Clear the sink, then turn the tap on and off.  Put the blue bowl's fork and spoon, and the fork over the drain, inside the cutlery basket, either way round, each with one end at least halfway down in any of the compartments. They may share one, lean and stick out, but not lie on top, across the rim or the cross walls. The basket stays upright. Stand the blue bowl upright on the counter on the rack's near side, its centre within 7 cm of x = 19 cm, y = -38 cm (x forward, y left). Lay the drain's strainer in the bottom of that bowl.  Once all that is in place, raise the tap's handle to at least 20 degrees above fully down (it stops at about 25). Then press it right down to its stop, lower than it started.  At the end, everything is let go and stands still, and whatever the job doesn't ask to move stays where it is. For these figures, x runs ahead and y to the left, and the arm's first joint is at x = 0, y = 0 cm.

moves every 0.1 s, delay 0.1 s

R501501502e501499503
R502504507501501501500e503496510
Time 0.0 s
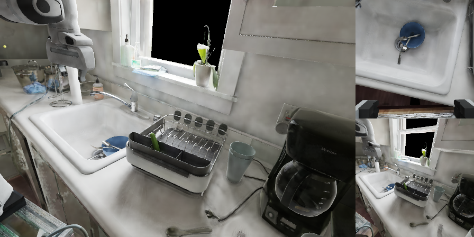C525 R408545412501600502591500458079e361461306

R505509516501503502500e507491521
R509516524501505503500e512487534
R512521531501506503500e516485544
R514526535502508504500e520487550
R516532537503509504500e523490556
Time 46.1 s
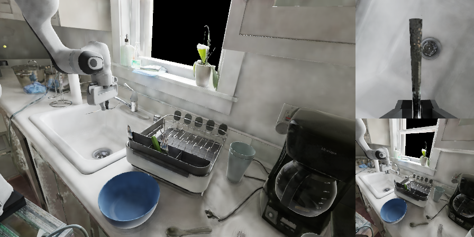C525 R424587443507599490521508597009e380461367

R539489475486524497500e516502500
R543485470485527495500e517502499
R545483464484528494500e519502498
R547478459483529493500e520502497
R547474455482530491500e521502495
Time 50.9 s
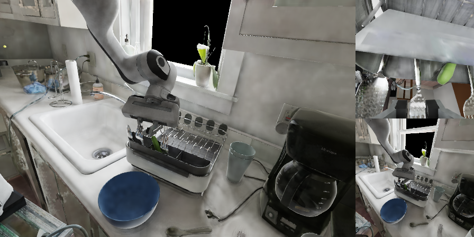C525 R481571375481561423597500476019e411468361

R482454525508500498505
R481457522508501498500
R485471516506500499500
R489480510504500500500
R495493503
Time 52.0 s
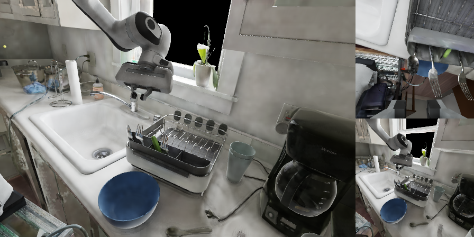C525 R473550388483572433597500476021e400461356

R498533529504498496500e509507514
R497541537506498495500e511510518
R494548544507497494500e512512521
R489553549509497494500e511515525
R483559553510498494500e511518528
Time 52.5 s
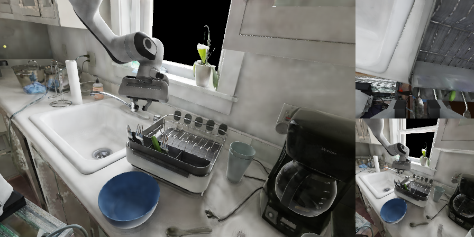C525 R471570407493580440598494480021e404466364

R478563554511499494500e509520531
R473565554512500495500e508523533
R466567554513501495500e505525534
R461566551513502496500e502527534
R456565546513502497500e499528534
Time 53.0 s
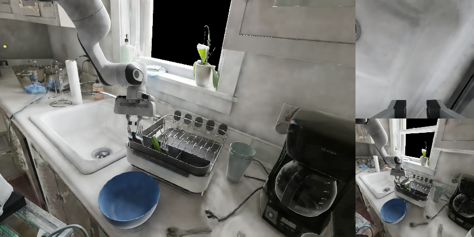C525 R456603436501591459597489479021e408477380

R453562541513503497500e496530533
R452559536513504498500e493530531
R451555530513505499500e491530529
R452551524512505500500e489530527
R454545517511505500500e488528524
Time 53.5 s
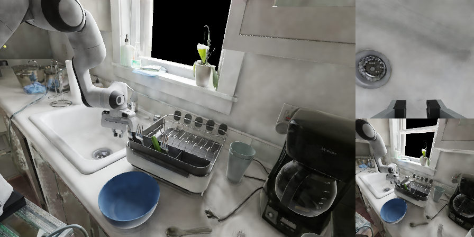C525 R428637457502599484595493469021e405494397

R457540512509505500500e487526521
R463534509508505501500e488524517
R468528506507504501500e489521514
R475521504506503501500e491517511
R482515501504503500500e493512507
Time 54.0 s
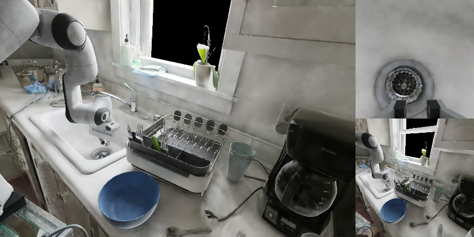C525 R411653461500600497592499462021e400505406

R490508500e495507504
R497503500e498503502
hold
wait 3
R498509499
R496518498
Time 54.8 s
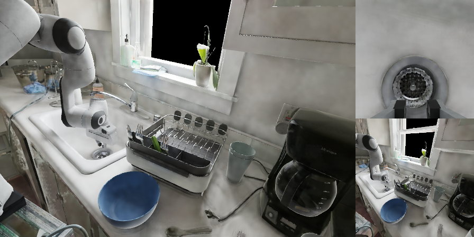C525 R407656461500600499592500460021e398509408

R496526498
R497527499
R500524501
R500523502
R501518502
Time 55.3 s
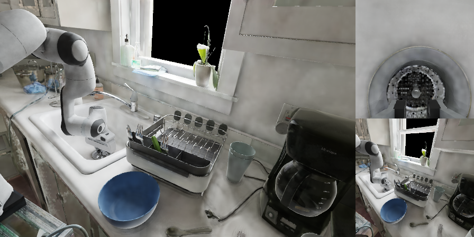C525 R405668460500600499592500460021e397519411

R500514501
R501510501
R500510501
R500507501
R500503501
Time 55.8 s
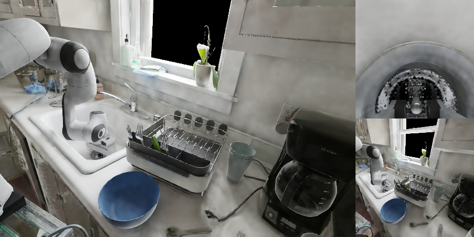C525 R405675460500600499592500460021e398525412

R501499501501500500494
R501499500501500500494
R500500499500500500489
R500500499500500500493
R500500499500500500495
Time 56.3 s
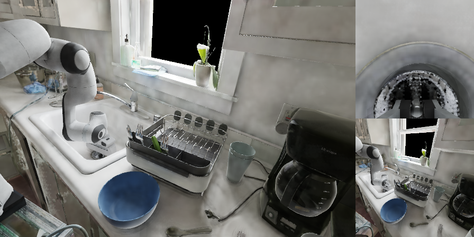C525 R406675461500600500592500460012e398525412

R500500499500500500495
R500487499500500500504
R500474499
R500454498
R499446496
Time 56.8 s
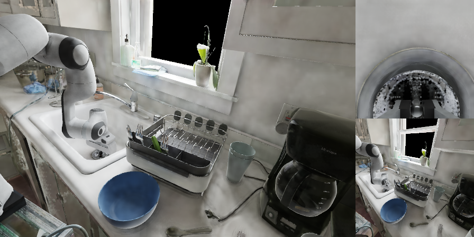C525 R406668461501600500592500460012e398519411

R502443490
R506445485
R510449477500501501500
R511451473500502501500
R513454468500502501500
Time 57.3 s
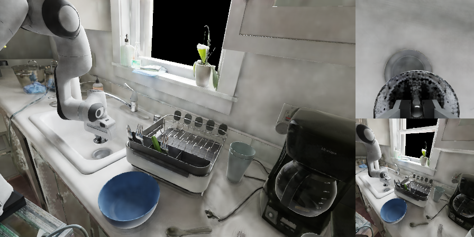C525 R409641454500600500591500458012e398493400

R514456466500502500500
R515457464500502500500
R514457464499502501500
R514456465
R515456466500502501500
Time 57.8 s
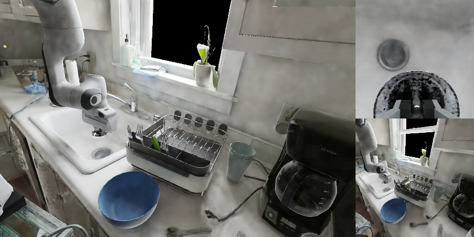C525 R418616435500600499589500455012e397471377

R514457466
R513458465500502500500
R515457466
R515457466500502500500
R514457465
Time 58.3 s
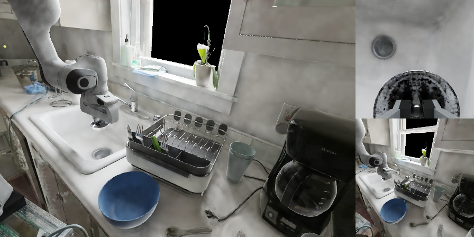C525 R425596419501600500587500451012e387458355

R514457465500502501500
R514459467
R514462470500502500500
R509473478
R506482484
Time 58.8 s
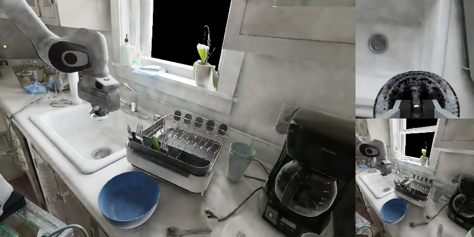C525 R433575403500600500585500448012e369454334

R502493493
R502498497
hold
hold
R504502489500501500500
R507504478500503500500
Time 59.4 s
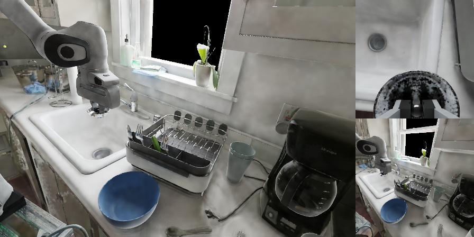C525 R434572399500600500585500447012e365455329

R511505468500504500500
R511505467500504500500
R511504469500504500500
R511505468500504500500
R511505467500504499500
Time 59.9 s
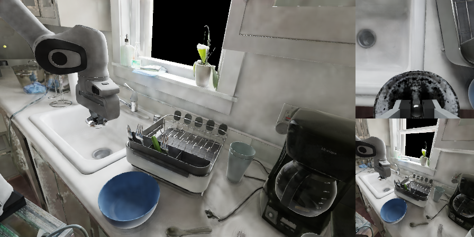C525 R439575384499600500581500441012e363455327

R511505466500504499500
R512505467501504499500
R513506468500504500500
R514506467500503500500
R517508469500503500500
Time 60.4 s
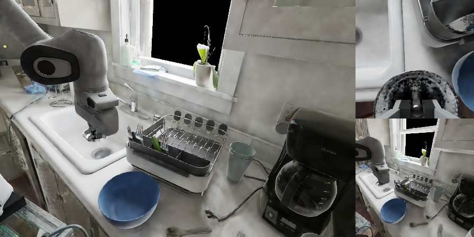C525 R446578365500600500575500434012e363455326

R520509471500504499500
R522511473499504499500
R524511476499503499500
R526512477499503499500
R527512478499503499500
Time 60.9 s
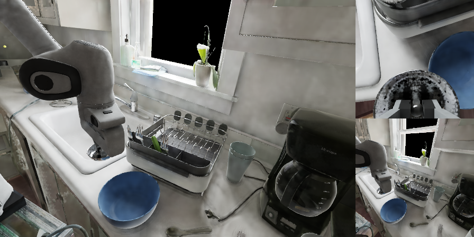C525 R455583353501600499571499429012e371455329

R528513481499503500500
R529513483500503499500
R530514484500503499500
R528518484
R527521486499502500500
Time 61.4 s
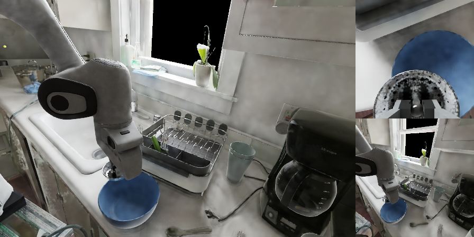C525 R471591342502600498566497425012e391456335

R526522488
R517527493499501499500
R509532497
R503529500
R504523501
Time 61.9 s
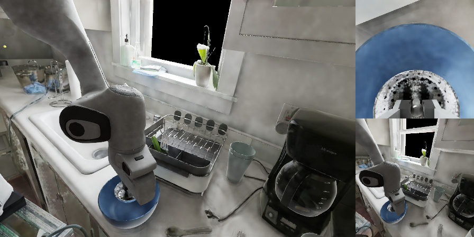C525 R478604338502600496565495424012e408462341

R505516500
R502516500
R501515500
R501507501501500500514
R501501501501500500514
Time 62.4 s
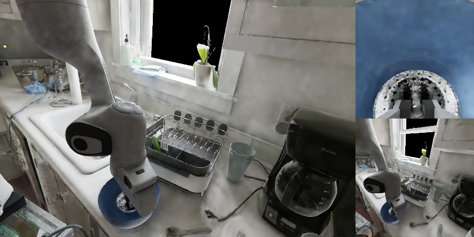C525 R478612338503600496565495424013e417467343

R501499500500500500512
hold
hold
hold
R500488500500500500516
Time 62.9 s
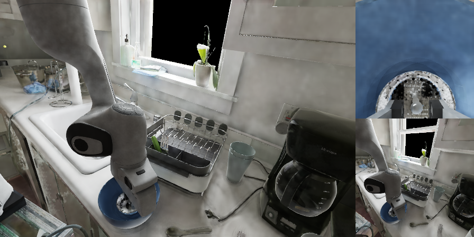C525 R479613338503600496565496424026e416467343

R500477500500500500516
R498461501501500500510
R497455501
R495450501
R492450502501501500500
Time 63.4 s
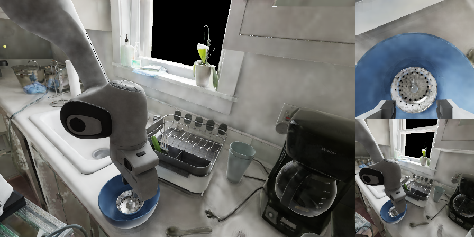C525 R479596339503600497565496424042e402460338

R488450504502501499500
R486451505503501499500
R486452506503500499500
R486452506503500499500
R487456505503501499500
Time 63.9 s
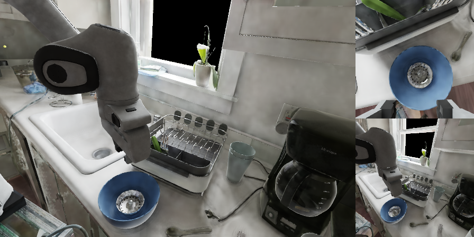C525 R473570341505600502564498423042e374455327

R487460504503501499500
R491472503
R494481503
R498492502
R500497500
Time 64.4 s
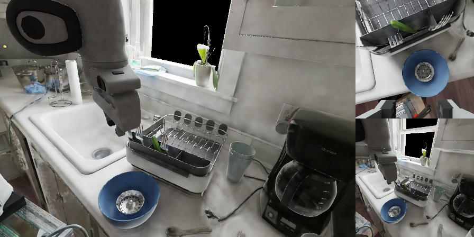C525 R469555343506600505563500423042e358457321

hold
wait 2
R501500502e501500501
R504499506499500499500e504499501
R509498512498501498500e509498502
R514496520497502497500e515497504
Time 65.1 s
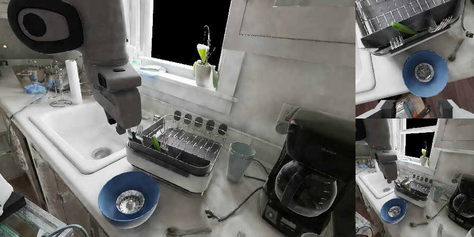C525 R470554345507600504563499422042e358457322

R518496527496502497500e520496506
R520495534496502496500e523496508
R521494542495502495500e526496510
R520494551496502493500e527496513
R519494559497503492500e528497516
